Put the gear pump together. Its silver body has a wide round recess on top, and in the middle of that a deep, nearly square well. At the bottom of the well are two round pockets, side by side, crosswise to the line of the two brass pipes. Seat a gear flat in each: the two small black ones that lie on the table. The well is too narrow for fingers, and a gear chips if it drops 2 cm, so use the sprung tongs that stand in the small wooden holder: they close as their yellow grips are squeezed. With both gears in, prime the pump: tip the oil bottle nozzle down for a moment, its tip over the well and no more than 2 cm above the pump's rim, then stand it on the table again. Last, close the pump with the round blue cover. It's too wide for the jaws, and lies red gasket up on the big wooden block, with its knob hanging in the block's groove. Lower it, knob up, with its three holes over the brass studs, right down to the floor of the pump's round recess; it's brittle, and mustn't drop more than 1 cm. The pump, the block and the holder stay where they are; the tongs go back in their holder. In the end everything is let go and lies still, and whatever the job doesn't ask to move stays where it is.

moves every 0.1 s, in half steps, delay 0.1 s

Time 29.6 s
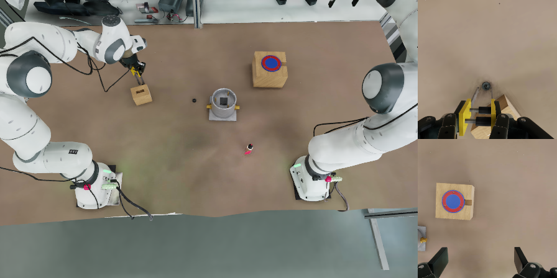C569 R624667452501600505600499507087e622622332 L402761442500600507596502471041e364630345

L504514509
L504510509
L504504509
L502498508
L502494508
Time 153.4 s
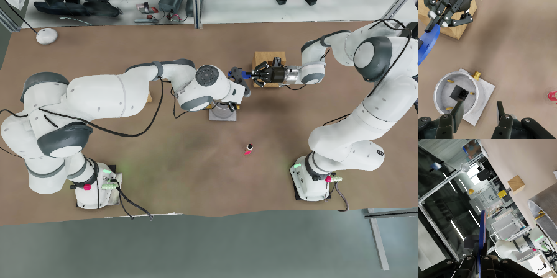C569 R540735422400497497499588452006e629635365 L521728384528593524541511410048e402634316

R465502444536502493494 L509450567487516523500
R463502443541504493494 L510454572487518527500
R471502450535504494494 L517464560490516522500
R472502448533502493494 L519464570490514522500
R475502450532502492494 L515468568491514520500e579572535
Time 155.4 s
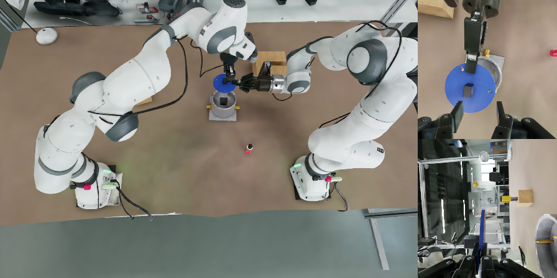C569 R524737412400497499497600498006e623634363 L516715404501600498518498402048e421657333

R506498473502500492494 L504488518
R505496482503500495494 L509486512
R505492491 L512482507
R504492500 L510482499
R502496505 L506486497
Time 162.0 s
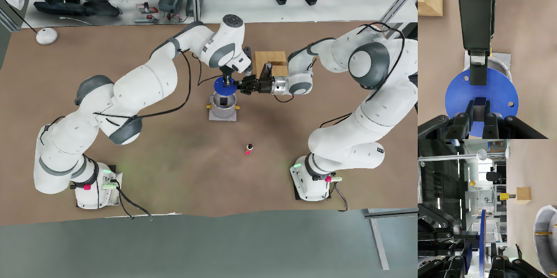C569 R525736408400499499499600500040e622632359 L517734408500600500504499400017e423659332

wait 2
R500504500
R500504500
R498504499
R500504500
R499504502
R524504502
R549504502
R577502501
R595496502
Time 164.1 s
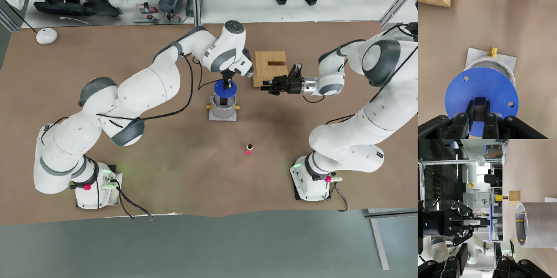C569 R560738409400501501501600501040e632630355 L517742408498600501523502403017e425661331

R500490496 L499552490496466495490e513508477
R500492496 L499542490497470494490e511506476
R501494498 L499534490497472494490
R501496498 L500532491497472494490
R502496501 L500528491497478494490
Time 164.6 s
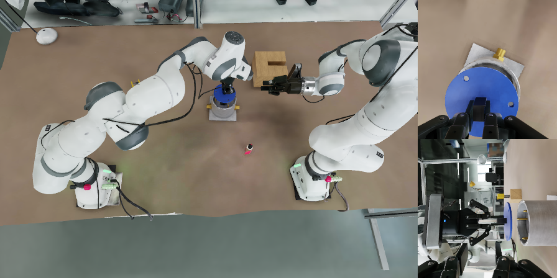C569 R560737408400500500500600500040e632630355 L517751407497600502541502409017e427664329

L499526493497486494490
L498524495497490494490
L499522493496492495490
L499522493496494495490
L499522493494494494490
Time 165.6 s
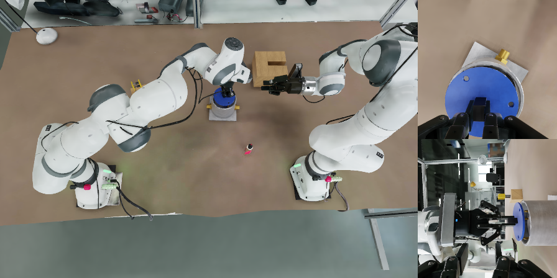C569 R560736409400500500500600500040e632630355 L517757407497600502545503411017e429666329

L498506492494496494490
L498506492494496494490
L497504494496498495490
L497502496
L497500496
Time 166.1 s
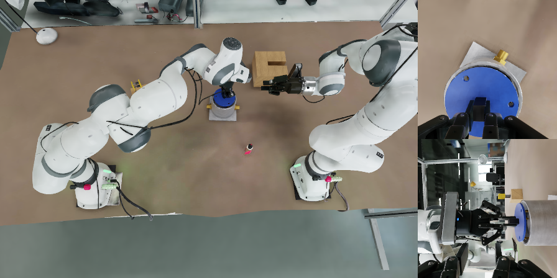C569 R560736408400500500500600500040e632630355 L517758407499600500548500412017e429666328

L499498497
L499496497
L499496497
L499496497
L499496497
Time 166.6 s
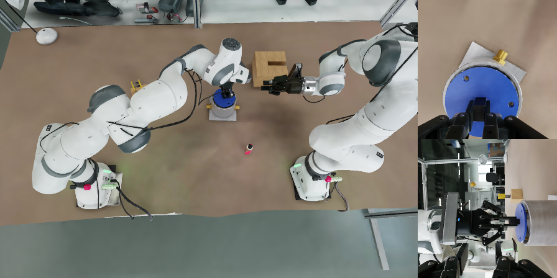C569 R560736409400500500500600500040e632630355 L517758407500600500547500412017e429666328

L499496497
L499496497
hold
hold
hold
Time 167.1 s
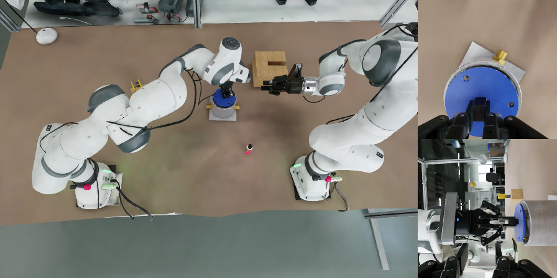C569 R560736409400500500500600500040e632630355 L517757406500600500546500411017e429665328

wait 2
L500506500
L500510500
L500512500500498500490
L500514500
L503516499
L504518500
L504520500
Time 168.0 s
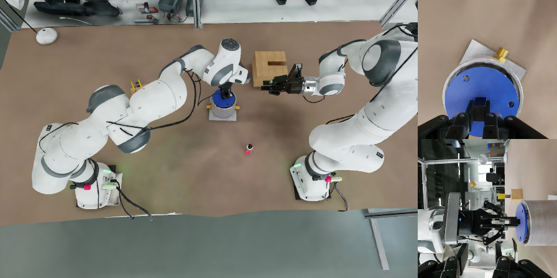C569 R560736409400500500500600500040e632630355 L516759406500600500547500412017e429665327

L504524500500498500490
L502522501
L502526501
L502530501
L502532501
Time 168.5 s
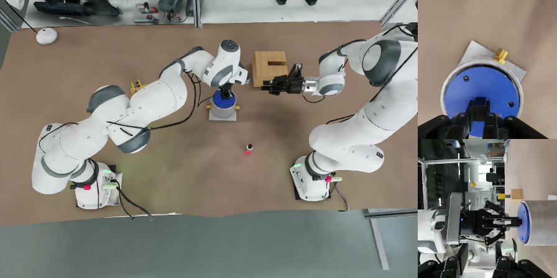C569 R560736409400500500500600500040e632630355 L516760406501600500547499412017e429665327

L500536500
L500538500
L500538500
L502538501
L502538501
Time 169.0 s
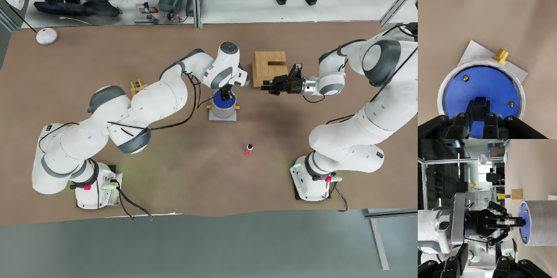C569 R560736409400500500500600500040e632630355 L516763406501600500548499412017e429666327

L502536501
L502536501
L502536501
L502534501
L502530501
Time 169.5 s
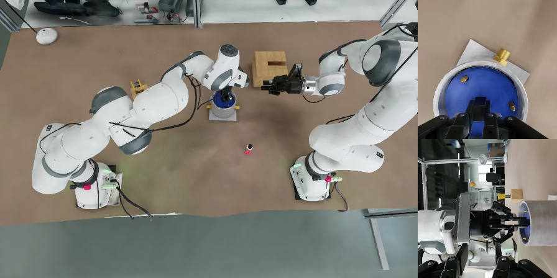C569 R560736409400500500500600500040e632630355 L516766406501600500548500412017e430667327

L502526501
L502522501
L502520501
L502518501
L501516503
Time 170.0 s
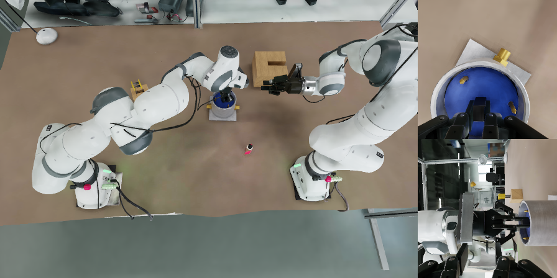C569 R560736409400500500500600500040e632630355 L516767406501600500548500412017e430668327

L501516503
L501516503
L502516501499500502526
L501516503499500502526
L501516503499500502526
L501514503499500502517
L503502506500500500505
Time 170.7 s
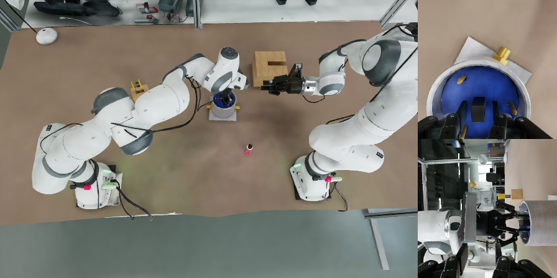C569 R560736409400500500500600500040e632630355 L516770405500600499548500412043e430669327

L505496507
L505496507
L506496506
L504496505
L504496502
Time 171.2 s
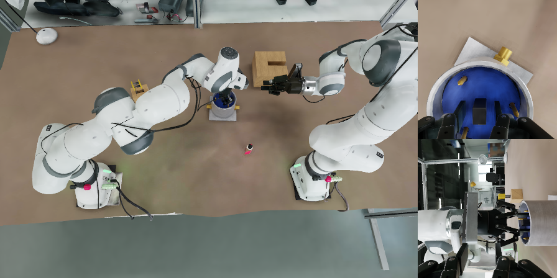C569 R560736409400500500500600500040e632630355 L516770406500600499548500412042e431669328

L503496499
L503498499
L501478498
L500460500
L498442499
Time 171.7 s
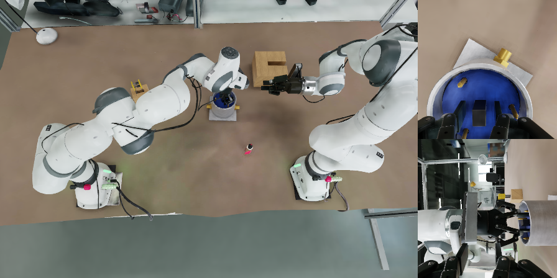C569 R560736409400500500500600500040e632630355 L517769406500600499547500412042e430669328

L495428502
L491410500502498501518
L487398499502496501518
L484378500502496501518
L482362499503496504505
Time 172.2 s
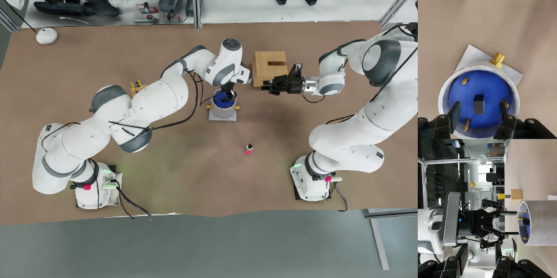C569 R560736409400500500500600500040e632630355 L519756406502600498547497412060e429666329

L479372500504496505500
L478386502506496506500
L479428505506494506500
L478460506505494507500
L477484508505492507500
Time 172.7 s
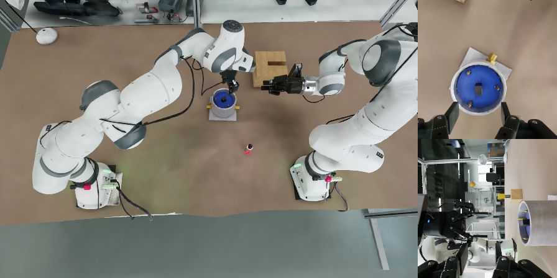C569 R560736409400500500500600500040e632630355 L519738405503600497545496411060e426661329

L478492511507492508500
L480492512507492508500
L480492512508492507500
L484492507506494506500
L490492501
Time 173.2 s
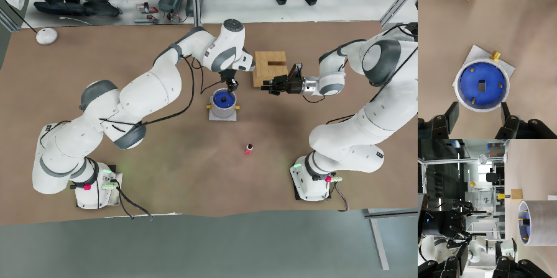C569 R560736409400500500500600500040e632630355 L517738407500600499547499412060e426661329

L495492497
L498492495
L498494495
L496498495
L495500497
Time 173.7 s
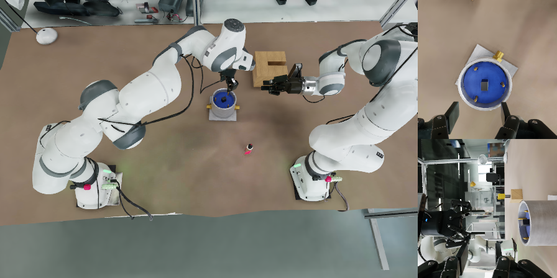C569 R560736409400500500500600500040e632630355 L517736407500600501548501412060e425660329

L495502497
L495504497
L495502497
L496502498
hold
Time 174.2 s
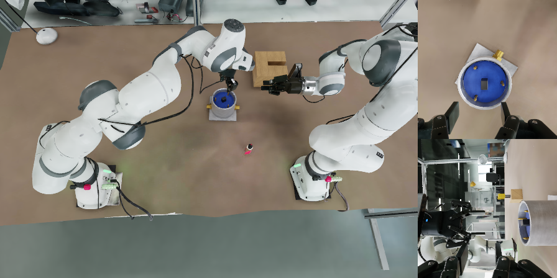C569 R560736409400500500500600500040e632630355 L516737406499600500548500412060e425660328

hold
hold
hold
hold
hold
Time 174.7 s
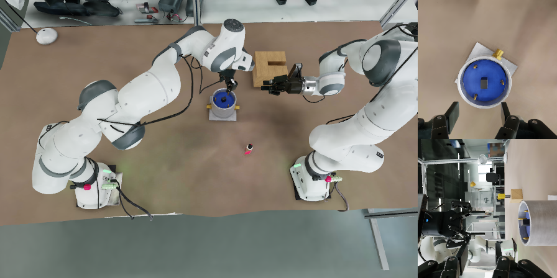C569 R560736409400500500500600500040e632630355 L516737406499600500549500413060e425660328

hold
hold
hold
hold
hold
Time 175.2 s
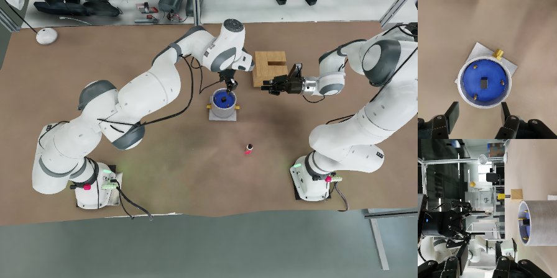C569 R560736409400500500500600500040e632630355 L516737406499600500549500413060e425660328

hold
hold
hold
hold
hold
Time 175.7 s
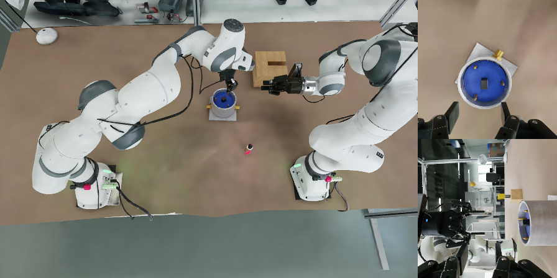C569 R560736409400500500500600500040e632630355 L516737406500600500549500413060e425660328

done
